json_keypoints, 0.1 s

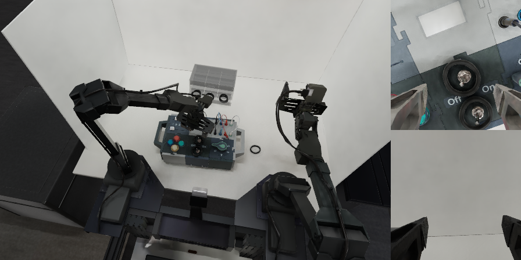R 293 -285 373, 100 4 -3, 4 -100 -6, 67. L 202 50 151, 16 -9 -98, -36 -93 2, 61. Camera -340 -30 976, 55 9 -83, 16 -99 0
{"right": {"points": [173.1, -289.8, 376.5, 291.1, -241.1, 375.8, 294.7, -328.0, 370.5]}, "left": {"points": [182.8, 61.2, 269.2, 187.5, 12.8, 152.3, 217.0, 88.2, 150.3]}}

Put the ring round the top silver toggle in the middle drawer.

{"right": {"points": [173.1, -289.8, 376.3, 291.1, -241.1, 375.8, 294.8, -328.0, 370.5]}, "left": {"points": [177.9, 57.4, 256.2, 180.9, 11.4, 138.2, 211.0, 86.7, 137.5]}}
